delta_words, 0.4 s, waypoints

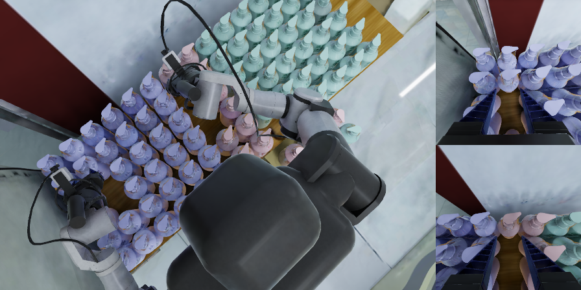R -143 995 414, -46 71 53, 75 0 66, 55. L -432 997 72, -42 72 56, 80 0 60, 56. Camera 1230, 0 99 17, 100 0 0

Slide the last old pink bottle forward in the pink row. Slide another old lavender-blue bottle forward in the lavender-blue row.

R left 34 down 48 away 39 tipaway 0 open 1 L left 29 down 48 away 36 tipaway 0 open 1
